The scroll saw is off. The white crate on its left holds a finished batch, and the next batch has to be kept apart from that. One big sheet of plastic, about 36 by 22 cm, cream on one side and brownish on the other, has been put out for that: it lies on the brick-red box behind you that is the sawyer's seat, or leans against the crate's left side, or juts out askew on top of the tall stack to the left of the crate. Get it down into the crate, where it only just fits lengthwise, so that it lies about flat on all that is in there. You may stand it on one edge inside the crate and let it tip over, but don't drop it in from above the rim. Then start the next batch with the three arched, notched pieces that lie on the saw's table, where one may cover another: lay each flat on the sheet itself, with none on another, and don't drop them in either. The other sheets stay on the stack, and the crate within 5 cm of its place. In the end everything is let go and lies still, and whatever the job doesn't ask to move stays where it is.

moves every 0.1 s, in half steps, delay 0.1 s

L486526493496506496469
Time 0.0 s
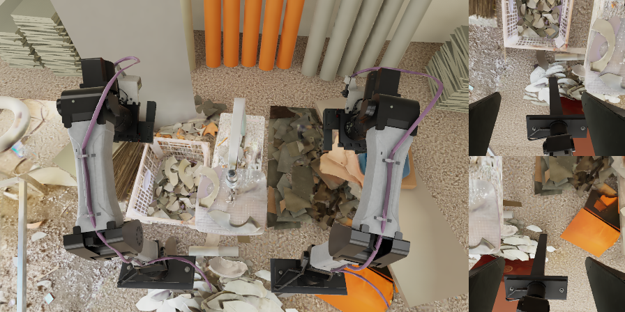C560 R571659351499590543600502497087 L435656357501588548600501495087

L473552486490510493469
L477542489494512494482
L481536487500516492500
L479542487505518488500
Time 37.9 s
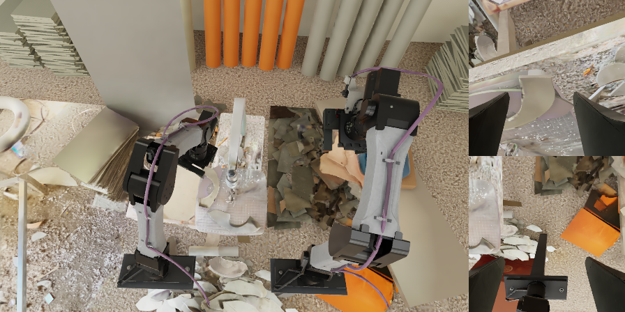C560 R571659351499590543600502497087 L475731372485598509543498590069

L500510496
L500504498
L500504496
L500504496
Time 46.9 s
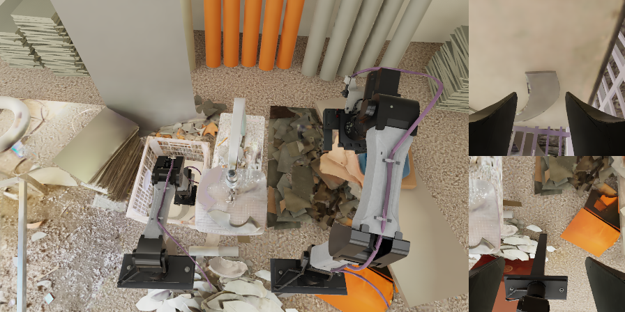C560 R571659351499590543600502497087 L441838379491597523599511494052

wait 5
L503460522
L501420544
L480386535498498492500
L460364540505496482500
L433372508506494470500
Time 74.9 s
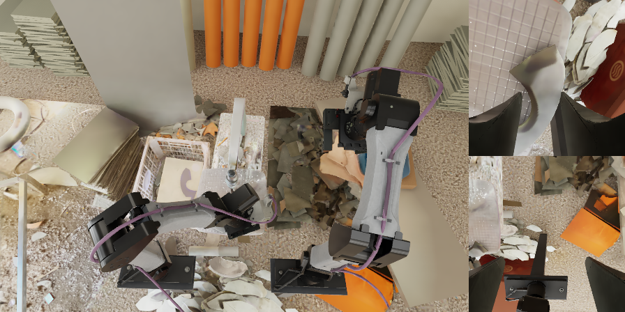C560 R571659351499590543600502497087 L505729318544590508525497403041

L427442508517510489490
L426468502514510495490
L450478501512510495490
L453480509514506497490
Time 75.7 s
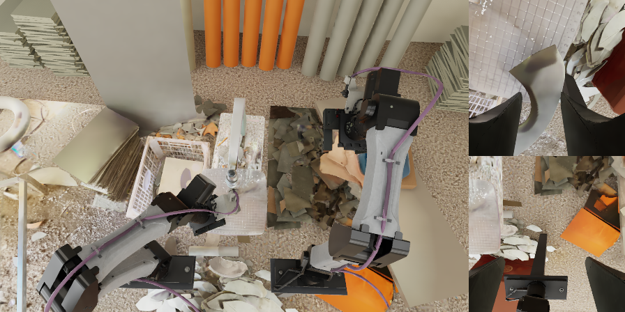C560 R571659351499590543600502497087 L479720320543588517528504404041

L444488537510494509490
L431488546509488513490
L458484538512494509490
L459482546510494509490
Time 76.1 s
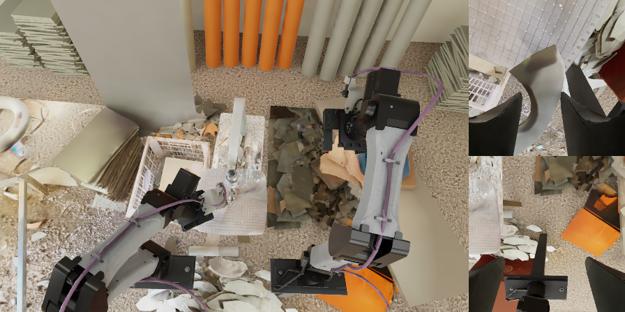C560 R571659351499590543600502497087 L470722323537591519535505406041

L450480559509488511490
L440480573509480515490
L456476562511488511490
L458484568511486511490
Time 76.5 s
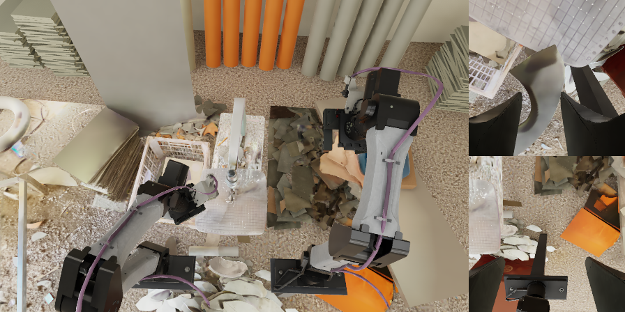C560 R571659351499590543600502497087 L462723329530593519544505410041

L457494578510482509490
L449500587508478508490
L462494570510484509490
L466500570512484507490
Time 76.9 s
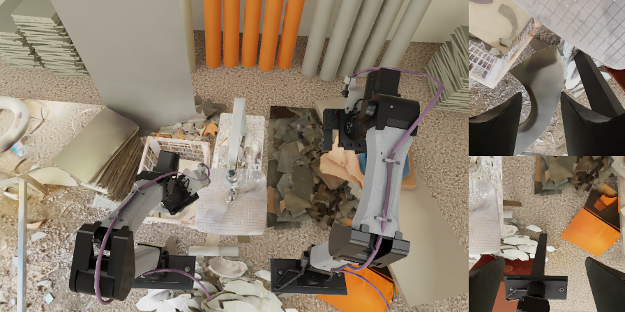C560 R571659351499590543600502497087 L455727337524595520554504416041

L465510578512482505490
L459522584508476504490
L468510564506482504490
L474514563508482504490
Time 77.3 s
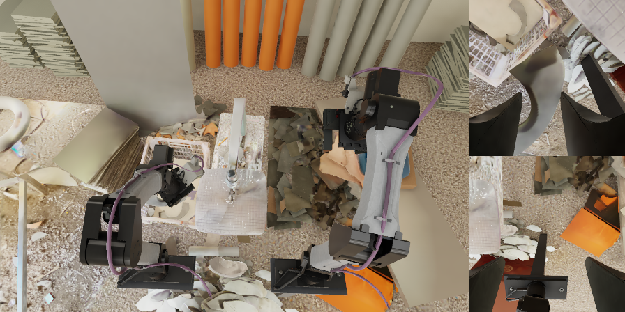C560 R571659351499590543600502497087 L450733346521595522562504421041

L476524571510478503490
L471538576508472502490
L477524557506476502490
L476524559506476502490
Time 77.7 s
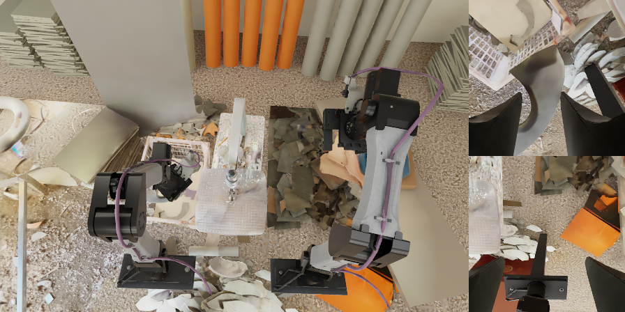C560 R571659351499590543600502497087 L446743353518596523570504429041

L476528569510474501490
L471542576508470500490
L477528557506476502490
L476526561508476502490
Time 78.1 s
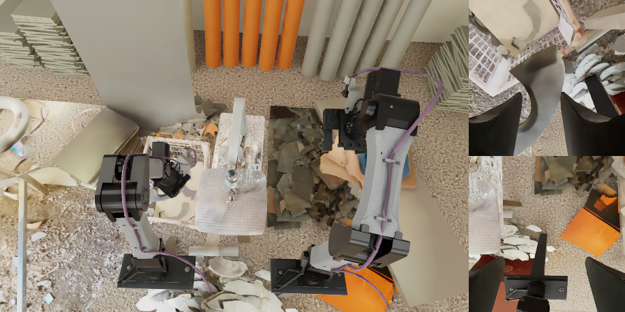C560 R571659351499590543600502497087 L444750359517595525577503436041

L474530573512474503490
L469542582510470503490
L474528561506476504490
L476528563508474504490
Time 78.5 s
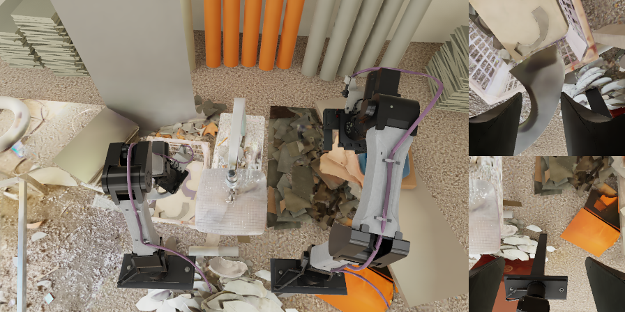C560 R571659351499590543600502497087 L441759366515595528583503445041

L474532573512472505490
L469544582512468505490
L472530560508474504490
L472530562510474505490
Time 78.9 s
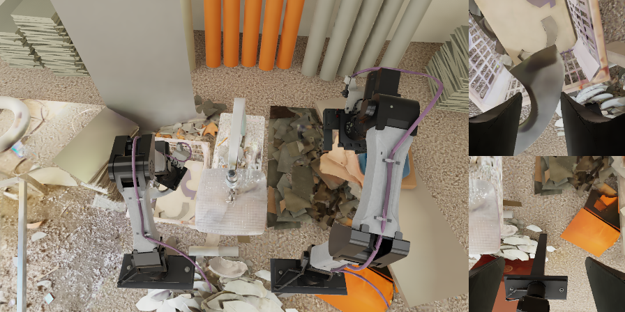C560 R571659351499590543600502497087 L438768374511595530589505454041

L470534572514472505490
L467544582514468505490
L472530558510474505490
L472532560510474505490
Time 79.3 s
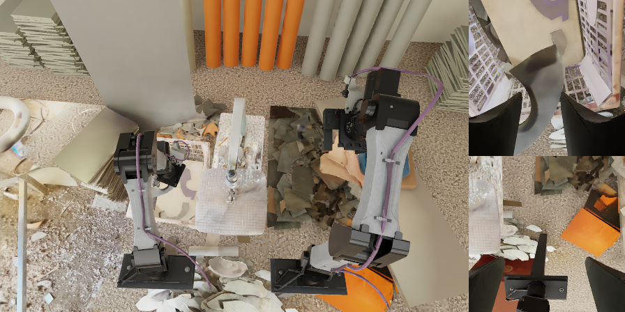C560 R571659351499590543600502497087 L435777381507594534593506465041

L470536570514472505490
L467548580516468505490
L472532558512472505490
L473534556512472505490
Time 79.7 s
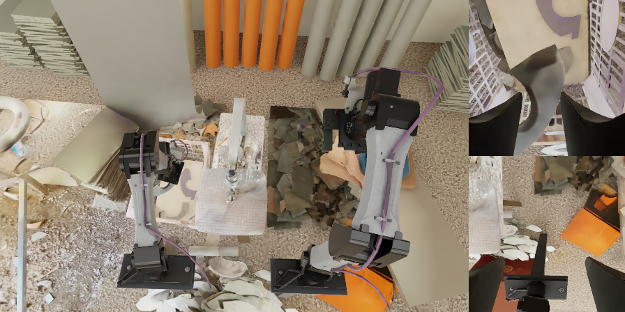C560 R571659351499590543600502497087 L433787388503593538597507476041

L470538568514470505490
L465548578516466505490
L470534558514472505490
L473534556514470505490
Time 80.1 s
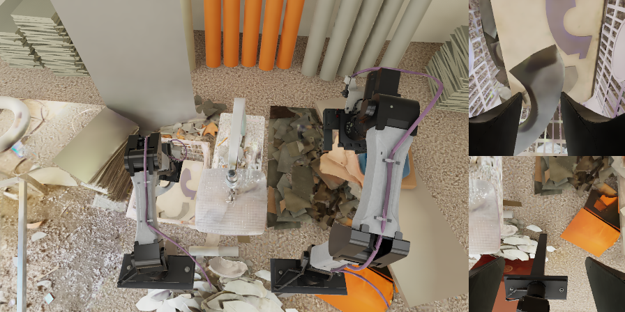C560 R571659351499590543600502497087 L431796394498591541599508487041

L470540562518468505490
L468552572520464505490
L473538552514470503490
L473540546514470503490
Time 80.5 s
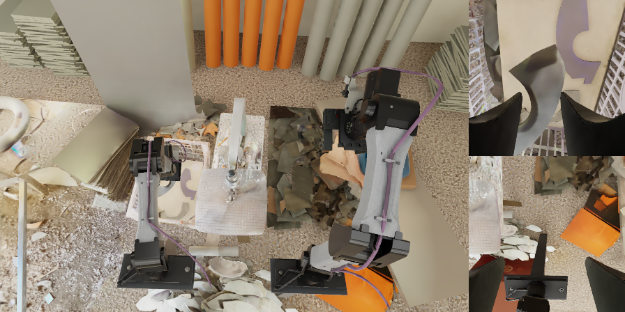C560 R571659351499590543600502497087 L428806400493589545600508500041

L471542556518468503490
L468554560522466503490
L471540544516472503490
L474540535514474503490
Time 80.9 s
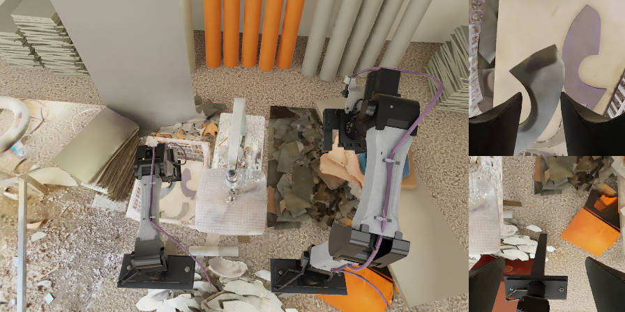C560 R571659351499590543600502497087 L426817405487586549599507513041

L474536539516476505490
L475536543516476505490
L478532533512478505490
L480518531512482505490
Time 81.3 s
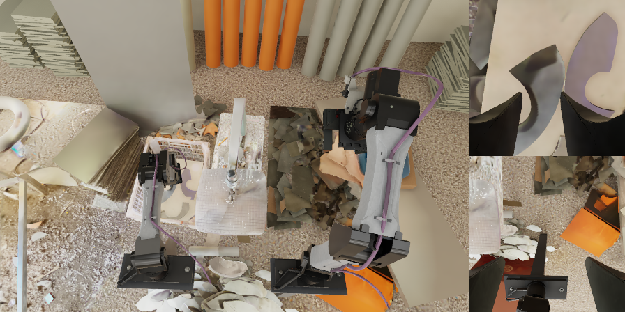C560 R571659351499590543600502497087 L425827406483584551597506521041

L482510529510486505490
L482504531510488505490
L484502529510490505490
L484502525508492504490
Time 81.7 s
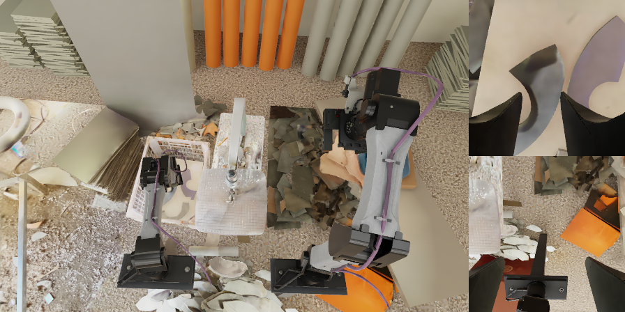C560 R571659351499590543600502497087 L424832407481584552597506525041

L485502523508492504490
L484502525508492504490
L484502525508492504490
L484496525506492504490
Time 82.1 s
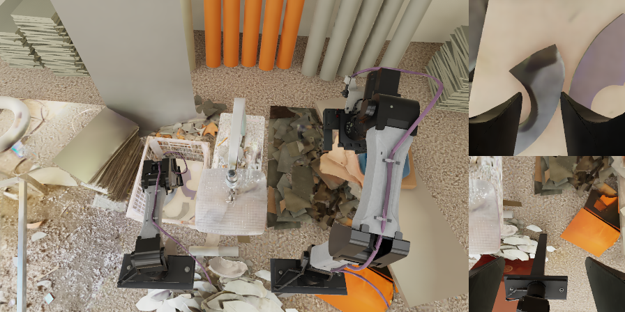C560 R571659351499590543600502497087 L424835407481583552596505526041

L484490525506492504490
L484486525506492504490
L485486523506492504490
L485486521506492504490
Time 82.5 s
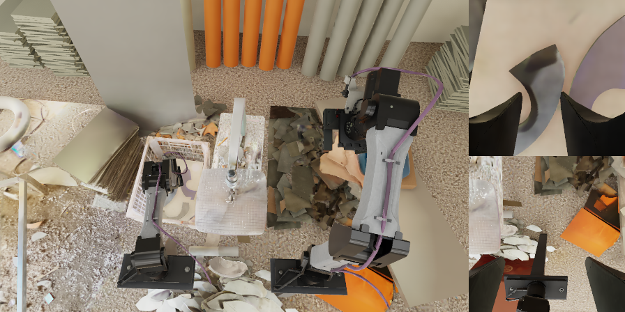C560 R571659351499590543600502497087 L424836407481583552596505527041

L485486523506492506490
L487488519504494504490
L491492514
L496496504
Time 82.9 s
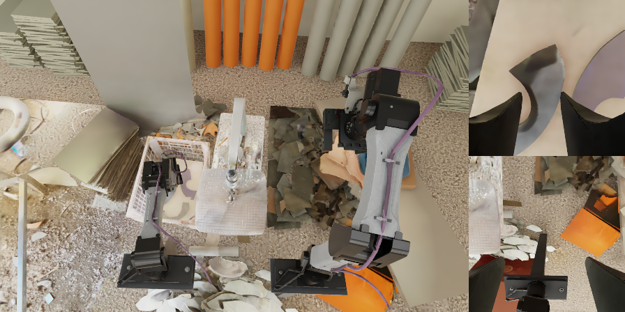C560 R571659351499590543600502497087 L423835410478582553595506529041

hold
hold
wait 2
L500500500500500500514
L500500500500500500514
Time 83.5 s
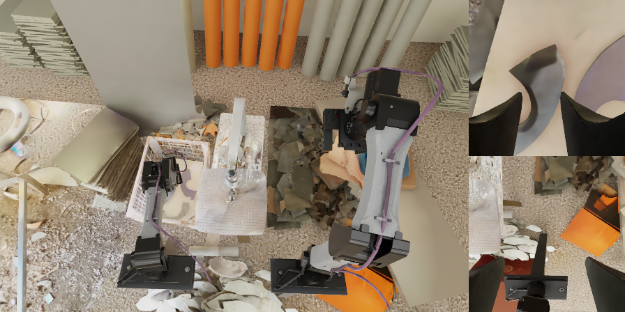C560 R571659351499590543600502497087 L422835410478582553595507530041

L500500500500500500513
hold
hold
hold
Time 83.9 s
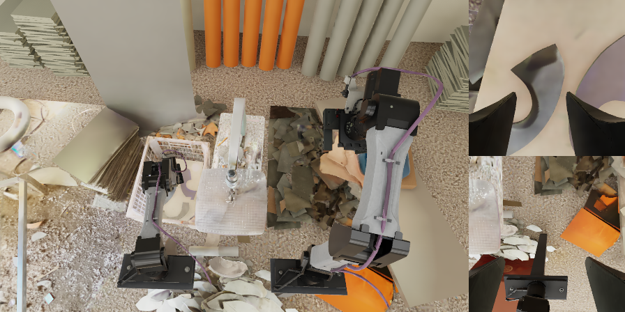C560 R571659351499590543600502497087 L422835410478582553595507530053

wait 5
L499460522
L495422544
L495386544
L492350560512500501500
L495336554514500501500
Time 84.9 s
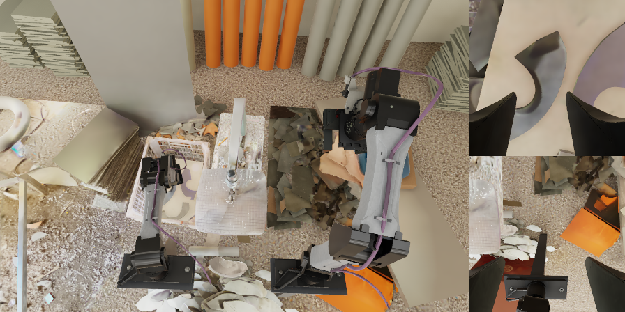C560 R571659351499590543600502497087 L422827408478585548595508530053

L496342540512500501500
L499356516510500501500
L500362506508500500500
L500378502508500500500
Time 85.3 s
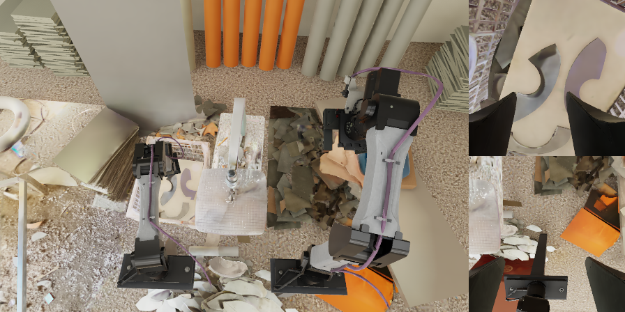C560 R571659351499590543600502497087 L422808410478584550595507530053

L500390506510500501500
L499422510508500500500
L499448514508500500500
L499464516506500500500
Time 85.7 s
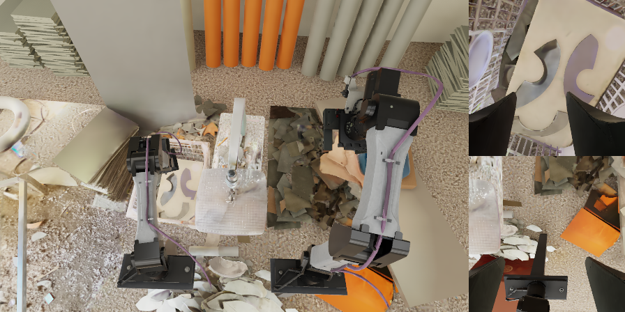C560 R571659351499590543600502497087 L422796408478583551595507530053

L499468514506500500500
L499466518506500500500
L499466518506500500500
L499470518506500500500
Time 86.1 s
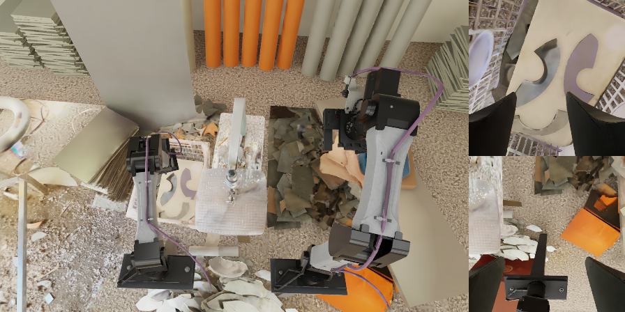C560 R571659351499590543600502497087 L422796408478583551595507530053

L499478512
L500492504
hold
L500504496
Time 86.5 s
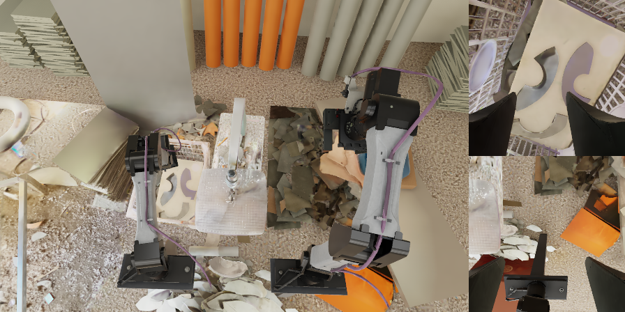C560 R571659351499590543600502497087 L422792411477581554595506530053

L500504496
L500502496
L500502498
hold
hold
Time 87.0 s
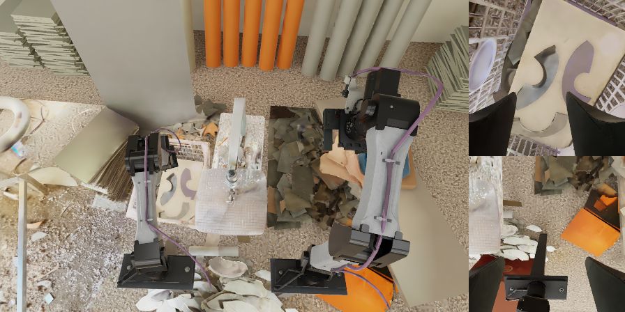C560 R571659351499590543600502497087 L422792410478582553595507530053

hold
hold
hold
hold
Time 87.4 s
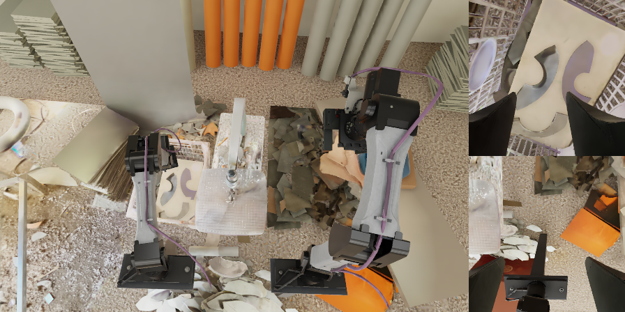C560 R571659351499590543600502497087 L422792410478582553595507530053

hold
hold
hold
hold
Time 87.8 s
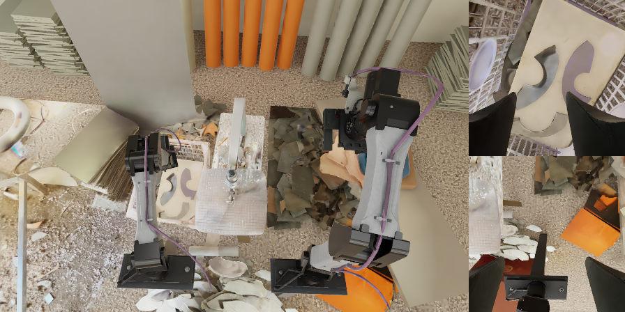C560 R571659351499590543600502497087 L422792410477582553595507530053

hold
hold
hold
